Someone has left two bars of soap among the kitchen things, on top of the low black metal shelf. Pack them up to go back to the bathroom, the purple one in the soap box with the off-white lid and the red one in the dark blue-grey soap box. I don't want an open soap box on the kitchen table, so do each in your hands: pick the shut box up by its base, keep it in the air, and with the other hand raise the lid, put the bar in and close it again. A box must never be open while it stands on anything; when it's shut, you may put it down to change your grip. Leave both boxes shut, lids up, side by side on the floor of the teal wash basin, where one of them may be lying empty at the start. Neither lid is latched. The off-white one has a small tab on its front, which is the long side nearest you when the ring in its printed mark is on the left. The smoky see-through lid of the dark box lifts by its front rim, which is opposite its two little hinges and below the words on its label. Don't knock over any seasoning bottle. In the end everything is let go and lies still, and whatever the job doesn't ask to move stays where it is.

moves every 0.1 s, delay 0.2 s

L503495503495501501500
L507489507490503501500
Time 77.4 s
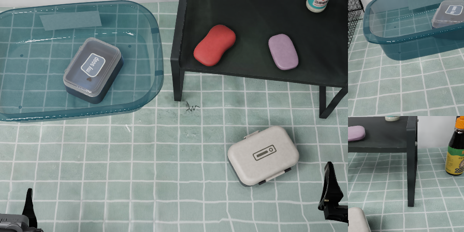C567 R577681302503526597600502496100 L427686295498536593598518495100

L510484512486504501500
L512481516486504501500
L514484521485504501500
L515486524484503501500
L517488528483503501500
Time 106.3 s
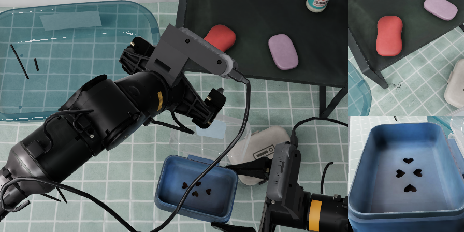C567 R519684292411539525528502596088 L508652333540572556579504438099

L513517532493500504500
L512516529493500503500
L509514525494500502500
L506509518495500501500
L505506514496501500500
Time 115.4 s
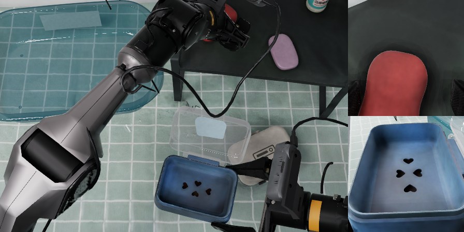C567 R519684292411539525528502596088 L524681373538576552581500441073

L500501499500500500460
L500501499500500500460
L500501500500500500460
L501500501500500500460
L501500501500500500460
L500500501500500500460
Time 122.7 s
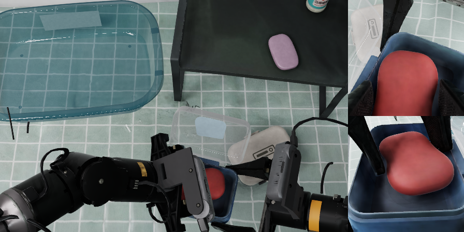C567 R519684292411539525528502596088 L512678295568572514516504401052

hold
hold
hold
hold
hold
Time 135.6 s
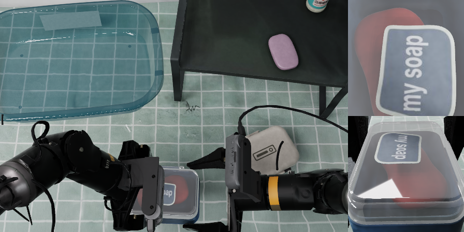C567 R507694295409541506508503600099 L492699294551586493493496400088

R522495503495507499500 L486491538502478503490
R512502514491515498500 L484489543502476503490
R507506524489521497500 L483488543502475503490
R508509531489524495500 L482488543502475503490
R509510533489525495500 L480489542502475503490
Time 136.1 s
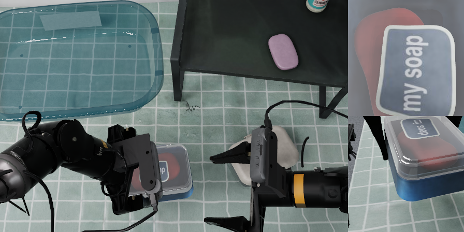C567 R515691299411543514518507598099 L487697306548588505518496402088

R509508534489526496500 L478490542503475502490
R510506535490526496500 L477492541503475502490
R510505534490526497500 L476493541502475502490
R511505533490526497500 L475494542502475502490
R512505531489525497500 L473494542502475502490
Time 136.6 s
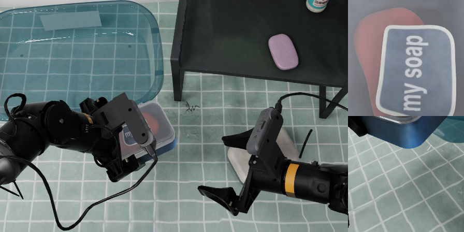C567 R518695311422552534549518585099 L478694320540589521550498413088

R513504530489525498500 L471495541503474501490
R513504528489526498500 L470496540503474501490
R513504525489526498500 L469497540504475501490
R514505523489525498500 L468496540504475501490
R514505521488525499500 L466496539504475500490
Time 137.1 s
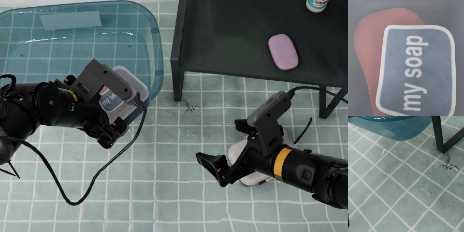C567 R521696322438561549574526562099 L467693334528590533576500435088

R514505518488525499500 L465495538505475500490
R514505515487525499500 L464495537505475500490
R513505512487525499500 L463494537506475500490
R513505509487524498500 L461493537506475499490
R512505506487524499500 L460492536507475499490
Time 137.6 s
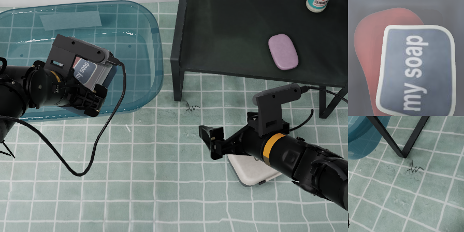C567 R525697329454568557589532533099 L455694345516589542592501462088

R510505503491518499500 L472492527506483499490
R510504502491518499500 L471492526507484500490
R511503501490518498500 L468492528507482499490
R509503500492514498500 L474492523506485499490
R510504498490515499500 L470491525507484499490
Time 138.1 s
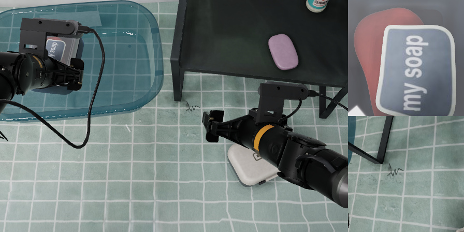C567 R528697331469577557594534504099 L443693355504588548599501490088

R510505496489517499500 L466490527508482499490
R508504496491514499500 L473491523507486500490
R509504494489516499500 L482491516506492500490
R510505493487518499500 L492492510505497501490
R510505490485521500500 L496492508504499501490
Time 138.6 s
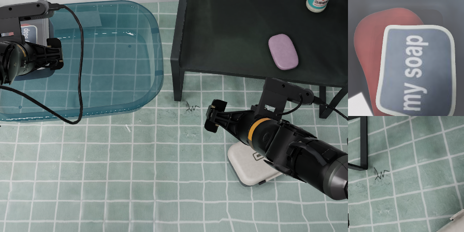C567 R530698330481583552592533480099 L431693362493585552599500513088

R510506487484523500500 L497492507504500501490
R510507485484523500500 L497493507504500501490
R509507484484522500500 L498494506503500500490
R508506483484522500500 L499495504
R508505482484522500500 L499497502
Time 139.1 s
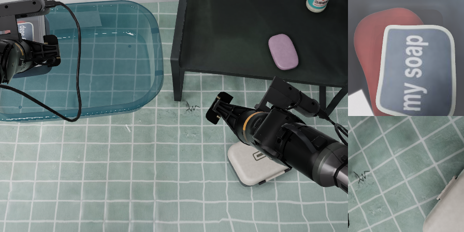C567 R533699327493592539581528449099 L430692363493584554599500513088

R508504481483522500500
R508503480483522500500
R507502480484521500500
R507501482485519499500
R507501485487517499500
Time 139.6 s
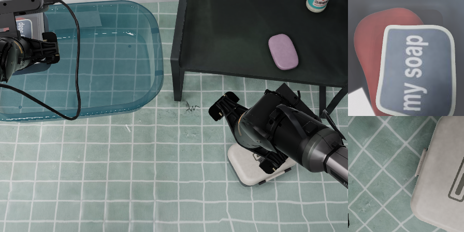C567 R533699321499598521564517425099 L430691364492584554599500514088

R507501486488515499500
R507500486488515499500
R507500486488514499500
R506500488490512499500
R505501491493508499500
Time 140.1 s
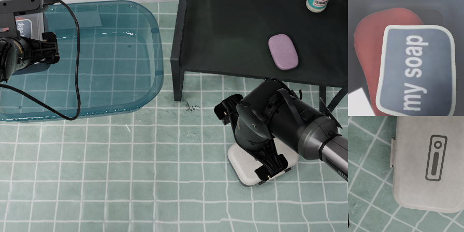C567 R534699316502600507549506413099 L430691364492584554599500514088

R505501493495505498500
R505501495496503498500
R505501495497503498500
R505501495497503499500
R504501496497502499500
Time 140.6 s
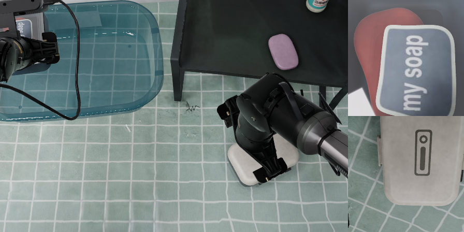C567 R534699315502600503544502410099 L430691364493584554599500514088

R503501497
R501501498
hold
hold
hold
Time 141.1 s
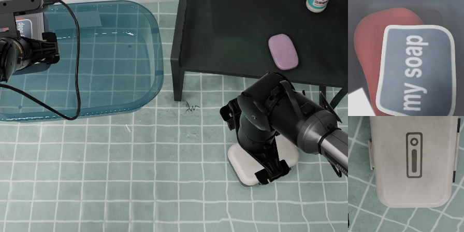C567 R535699314503600501542499409099 L430691364493584554599500514088

R500509498 L504514504498500500490
R501519495 L508528507495500500490
R501527493 L511540509493500500490
R500522495 L509533506494501500490
R499526498 L506532503495501500490
R499529500 L504531502496501500490
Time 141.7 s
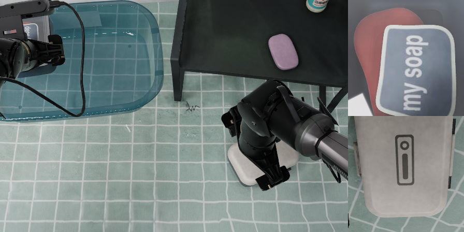C567 R537704312504600499542498409099 L432699365493586550599500514088

R499532500 L503533502497501500490
R499527501 L503530500497501500490
R499521501 L502526498
R499517501 L501524497
R500514501 L501521497
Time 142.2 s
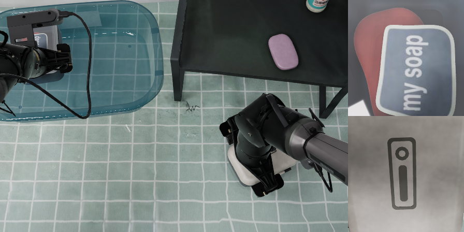C567 R536715312503600499541498409099 L432710367494588547599500513088

R500512500 L501519496
R500510500 L501518496
R500510500 L501517496
R500508500 L501515496
R501506500 L501514495
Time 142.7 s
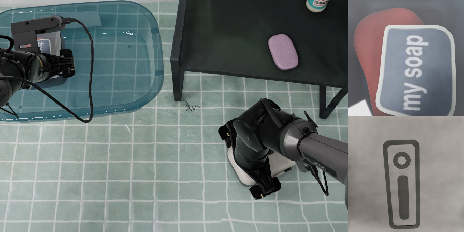C567 R536719312503600499541498409099 L432715367494588547599499514088

R501504500 L501515495
R501503500 L501513495
R501503500 L501511495
R501503500 L501509495
R500502499 L501508495
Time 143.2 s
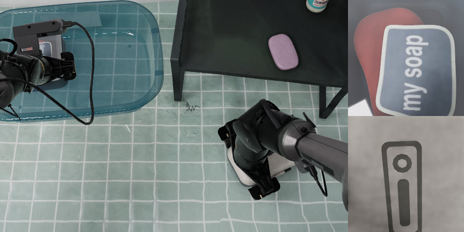C567 R536720312503600500541498409099 L432718367494588547599499514088

L501506496
L501504497
L501502499
hold
hold
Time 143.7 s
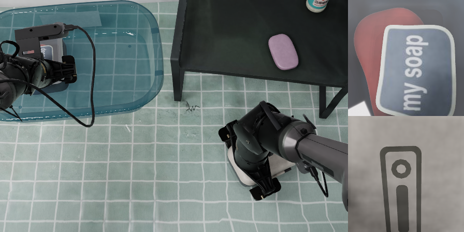C567 R537721312503600501542499409099 L433720366494589546599500514088

hold
hold
R500500500500499500460 L500499500500500500514
R500500501500499500460 L500499500500500500513
R500500500500500500460 L500500500500500500510
R500500500500500500460
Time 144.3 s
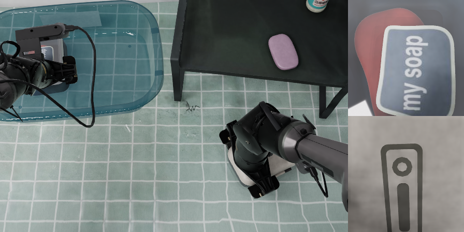C567 R537721312503600501542499409089 L433720366494589546599500513099

R500500500500500500460
hold
R501478500499497500490 L500478500
R502455499499495500490 L500456500
R503454498499490500490 L500445497
R503463497500486501490 L500446494
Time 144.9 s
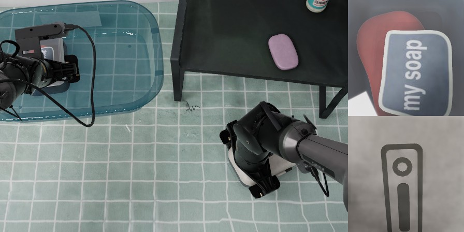C567 R537718312504600500543499410089 L433717366494589546599500513099

R504475495499485501490 L500455490
R505482495499483501490 L500459487
R506484495499482501490 L501459485
R505488497499485501490 L502467487
R507490495499483501490 L502481491
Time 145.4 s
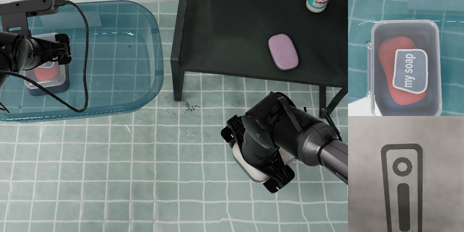C567 R538706311503600502564499423089 L433695364493588547599501513099

R508491493498480501490 L501493494
R509492492498477501490 L501498495
R509493492498476501490 L501498496
R509494492498476501490 L501498497
R509494492499476501490 L501498497
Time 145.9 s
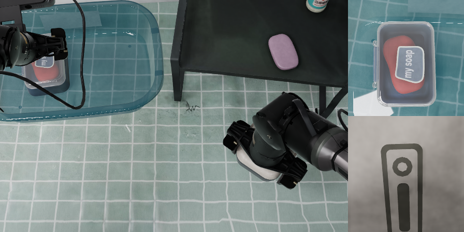C567 R541704310502600502582499442089 L433690363493588547599501513099

R509494492499476501490 L501498498
R509494492499476501490 L501498499
R508495493499476501490
R508495493499476501490
R508495493499476501490
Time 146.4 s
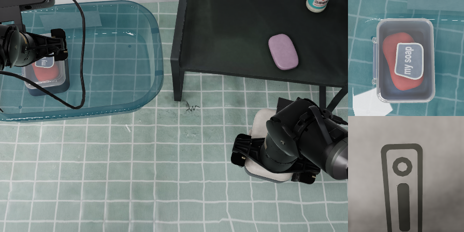C567 R544703308501600501597499474089 L433690362494589546599500514099

R508495492499476501490
R508496492499475501490
R508496492499475501490
R508496492499476501490
R508496492499476501490
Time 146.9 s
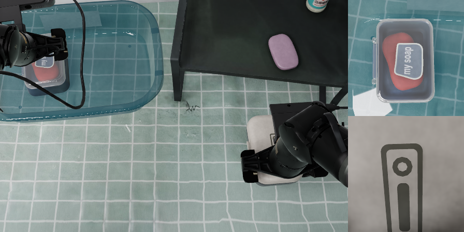C567 R547702305501600501599499510089 L433690362494589546599500514099

R507496492499476502490
R507496492499476502490
R507496492499476501490
R507497492500476501490
R507497492500475501490
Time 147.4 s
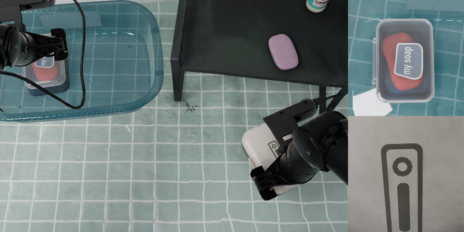C567 R551702303500600501590500544089 L433690362494589546599500513099

R507497492500475502490
R506497493500476502490
R506498493500476502490
R505499493500476501490
R505500493500476501490
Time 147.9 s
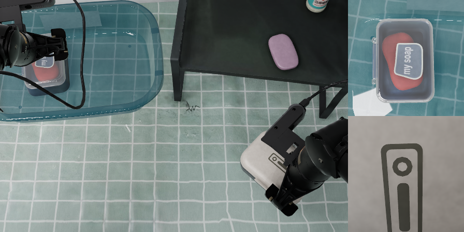C567 R554702300500600500568500573089 L433690362494589546599500513099

R505501494500476502490
R505502494500476502490
R505505494500475502490
R504509496501475502490
R502519498502479502490
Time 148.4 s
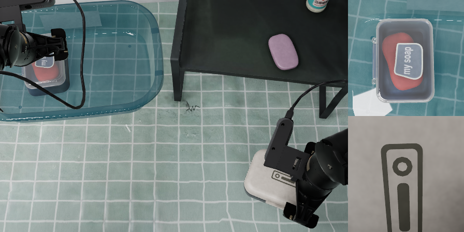C567 R557704296501600498535502594089 L433690362494589546599500513099

R501525500502483502490
R499520501501490502490
R498519503501495502490
R498517503
R498517503
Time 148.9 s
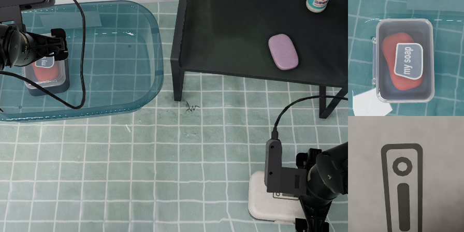C567 R558712295500600498511502599089 L433690362494589546599500513099

R498514503
R498511503
R498509503
R498509503
R498509503
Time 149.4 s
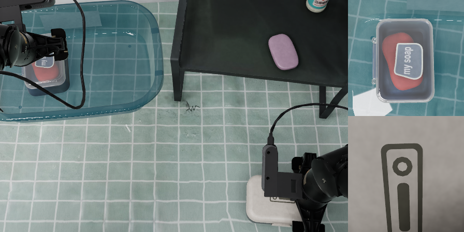C567 R558718295500600498510502599089 L433690362494589546599500513099

R498509502
R499507502
R499504502
R499503500
R500502499
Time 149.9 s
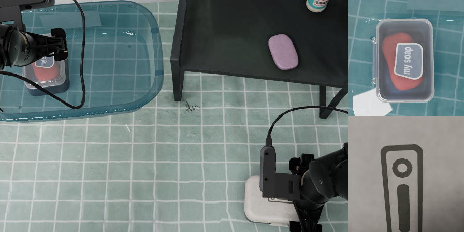C567 R558721296499600500510500599089 L433690362494589546599500513099

R500502499
R500502499
R500502499
R500502499
R500502499
R500502499
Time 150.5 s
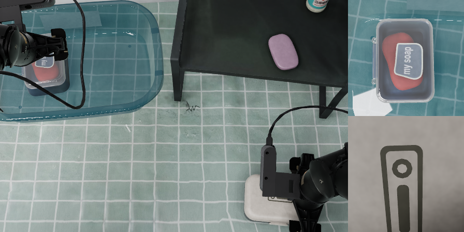C567 R558721296499600500512500599089 L433690362494589546599500513099

R500502499
R500502499
R500502499
hold
R500502499500501500514 L514501502504506502500
R500502499500501500512 L529502504509512504500
R500487499499501500509 L537502504512516505500
R499469500 L537502504513518505500
R499466501 L527501503511513503500
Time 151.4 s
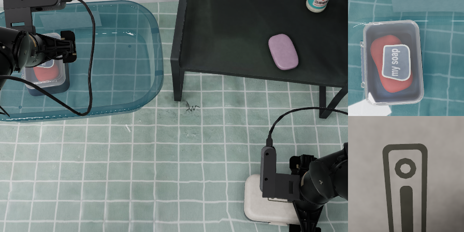C567 R558721295499600499512501599099 L441690363496585552600502503099

R500461501 L528500502511514503500
R500457501 L532500501512516503500
R500465501 L525500501509513502500
R489468501504506504500 L527500499510514501500
R478468502508511507500 L530500496511516501500
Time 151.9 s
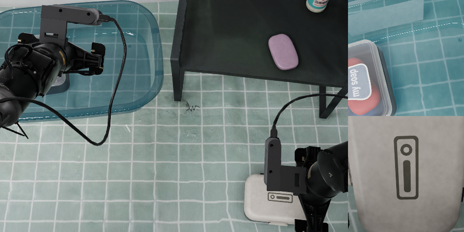C567 R558709296499600499511501599099 L452690364504578563599507485099

R480474503508510506500 L524500496509513501500
R478472502508511508500 L527499494510515500500
R475468501509512510500 L530499492511517499500
R471462501510514513500 L535498487512521499500
R469459501510515515500 L537498484512522497500
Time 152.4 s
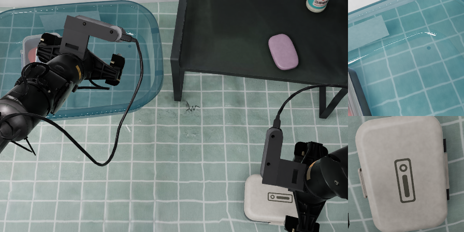C567 R551700296491599508524494597099 L463690363516570570594511467099

R471457501510515516500 L537498481510523496500
R472456500509515517500 L539499477509524495500
R474455500509514518500 L540502471507525495500
R475455500509514518500 L538503468506524495500
R478454500508513518500 L536504466505524495500
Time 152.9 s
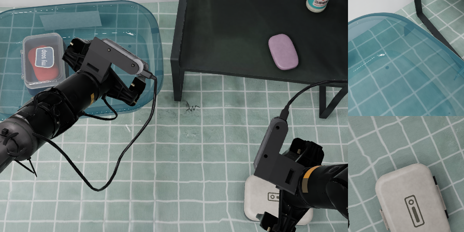C567 R540686296475594522544491589099 L477690357539558571581516443099

R479453502509512519500 L535505464505524495500
R486463503508508514500 L525504473503518496500
R487464504507508515500 L524507471501517496500
R487461503507508516500 L525510468500518497500
R488463503507507514500 L522512470499516497500
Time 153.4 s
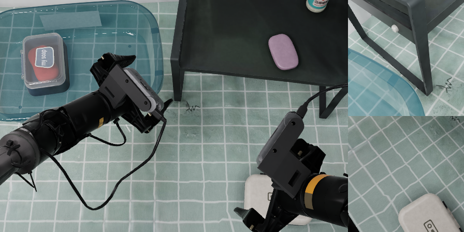C567 R532673294460585533561498579099 L492690346563549560560518422099

R493472503506504510500 L523515468498517497500
R497481504505502506500 L524518465497518497500
R499485503505500503500 L522518467496516498500
R499486503504500503500 L522519464495517498500
R499486503504500503500 L523520462495518498500
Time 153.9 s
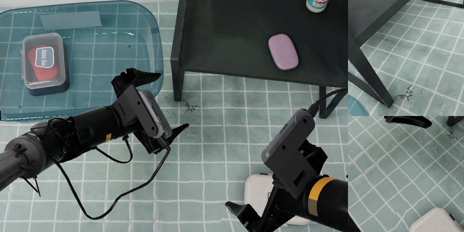C567 R529667294454580538565502576099 L502693335577546544542516411099

R499486503504500503500 L522519463494517498500
R499489502503500502500 L522519462494517498500
R500493501 L522519460493517498500
R500497501 L521518462493516498500
L522517461493516498500
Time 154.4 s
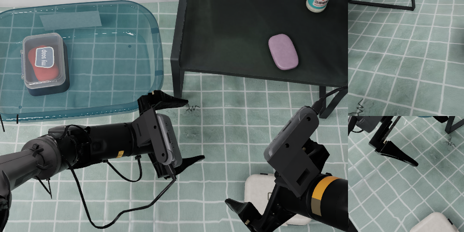C567 R529664295452578540565501576099 L511698322586546524521511403099

L521516463493515498500
L519514466493514498500
L514511473494511499500
L511509478495509499500
L510508480495508499500
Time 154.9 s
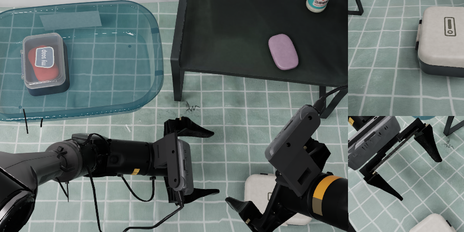C567 R529663295452578541565501576099 L519703310589545506503506400099

L508508482495507499500
L507508483495506499500
L505507485496506499500
L505507486496505499500
L504506487496505500500
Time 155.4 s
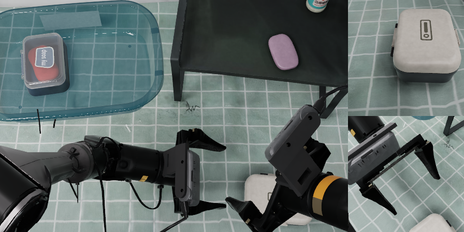C567 R529663295452578541565501576099 L523704304590544496495503400099

L504506487496505500500
L504506488496504500500
L502506491496503500500
L501505493497502500500
L500504495497502499500
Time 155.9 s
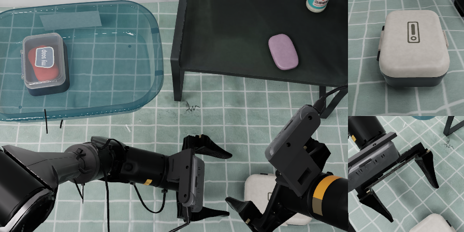C567 R529663295452578541565501576099 L525705301590544491490502401099

L500504495497501499500
L500504495497501500500
L499504496
L499503496
L499502497
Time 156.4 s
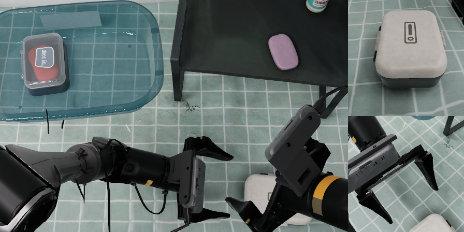C567 R529663295452578541565501576099 L525706300590543490489501401099

L500502498
L499501498
L499501499
hold
hold
